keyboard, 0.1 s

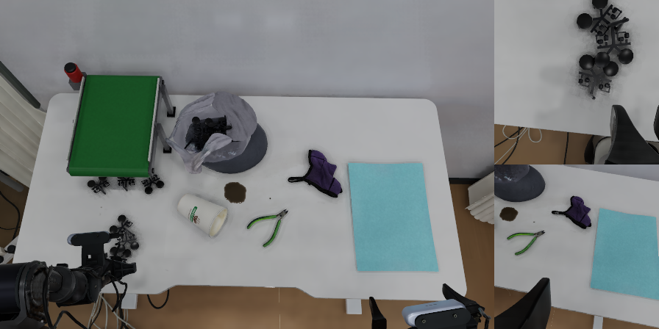R 281 761 48, -9 66 75, 98 -5 17, 125. L -326 986 141, -5 94 34, 99 1 11, 27. Camera 1116, -1 93 37, 100 1 0

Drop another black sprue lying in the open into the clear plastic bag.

L> a1 f4
